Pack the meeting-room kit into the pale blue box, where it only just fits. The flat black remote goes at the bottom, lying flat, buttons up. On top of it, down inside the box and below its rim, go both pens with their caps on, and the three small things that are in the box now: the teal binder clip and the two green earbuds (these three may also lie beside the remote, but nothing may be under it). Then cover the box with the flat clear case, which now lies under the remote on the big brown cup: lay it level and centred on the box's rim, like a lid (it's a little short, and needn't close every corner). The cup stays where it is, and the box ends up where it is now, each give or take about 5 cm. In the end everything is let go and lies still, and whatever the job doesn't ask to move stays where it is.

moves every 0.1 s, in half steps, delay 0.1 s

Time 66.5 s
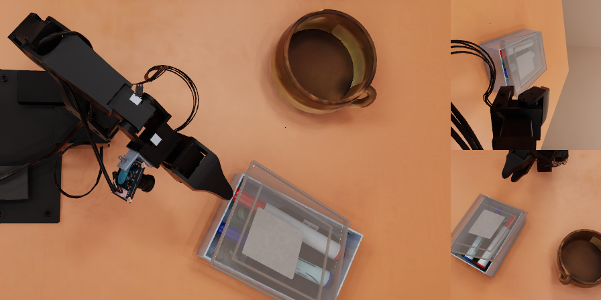C576 R528653261566554449544416468031

hold
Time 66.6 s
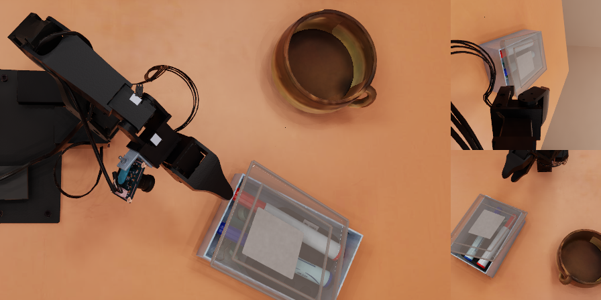C576 R528653261566554449544416468031

done
